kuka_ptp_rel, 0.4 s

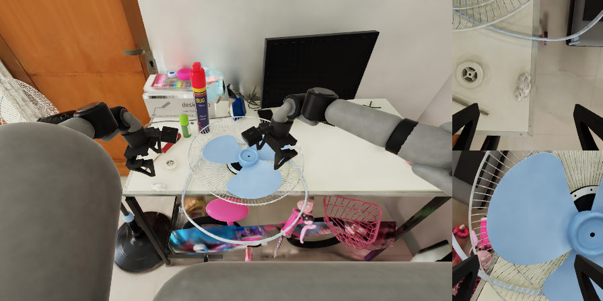R joints -42 30 -49 -92 -25 13 -83, 523 -52 145, -12 20 -97, 89 46 -1, 89. L joints -24 63 -26 -106 -13 19 -76, 505 289 146, 1 -21 -98, -100 -2 -1, 89. Torso joints 638. Base. Camera 64 58 645, 70 2 -72, 1 -100 -3

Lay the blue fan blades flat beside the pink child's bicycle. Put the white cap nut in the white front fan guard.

SET_base({forward 20.1, left 0.8, turn_left -0.14})
